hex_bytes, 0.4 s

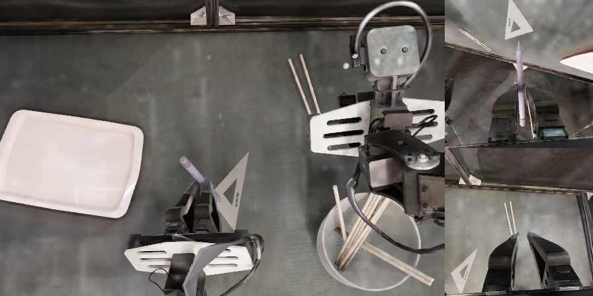R 168 551 232, -3 74 68, 99 -4 9, 10. L -27 596 127, 13 50 86, -95 30 -3, 8. Camera 703, 0 96 29, 100 0 0

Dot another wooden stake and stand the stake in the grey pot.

8887C1A4C8995DA761DA0800800800800800800FFF
